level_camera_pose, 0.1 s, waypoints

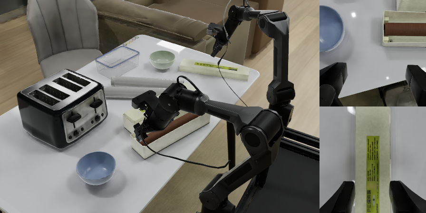R 260 826 1537, -37 92 11, 27 -1 96, 39. L -29 750 866, -30 88 37, 78 1 62, 71. Camera 939, 0 60 80, 100 0 0
R565706634463592511527499596039 L493687467470588537578501562071

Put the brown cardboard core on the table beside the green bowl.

R550700623463593505514500599030 L493687467470588536578501562070
